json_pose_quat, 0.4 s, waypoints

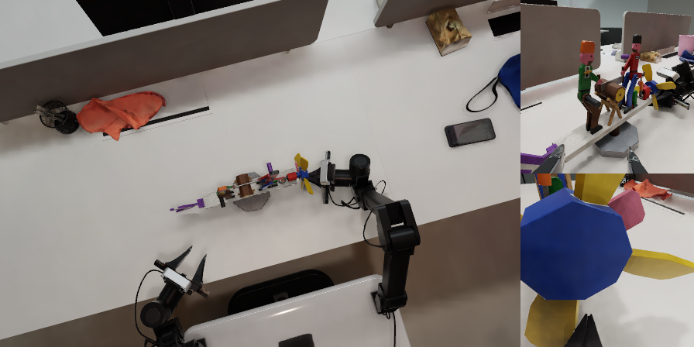R 440 -163 34, 32 93 -17, 94 -33 -4, 0. L 285 204 209, 69 -72 -3, -72 -69 1, 43. Camera 277 27 1353, 16 -4 -99, -26 -97 0
{"right": {"position": [0.440, -0.163, 0.034], "rotation": [0.384, -0.631, -0.435, -0.515], "gripper": 0.000}, "left": {"position": [0.285, 0.204, 0.209], "rotation": [0.274, 0.661, -0.278, 0.640], "gripper": 0.043}}

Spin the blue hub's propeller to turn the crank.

{"right": {"position": [0.395, -0.165, 0.057], "rotation": [0.371, -0.624, -0.444, -0.526], "gripper": 0.001}, "left": {"position": [0.286, 0.205, 0.209], "rotation": [0.270, 0.662, -0.279, 0.642], "gripper": 0.044}}
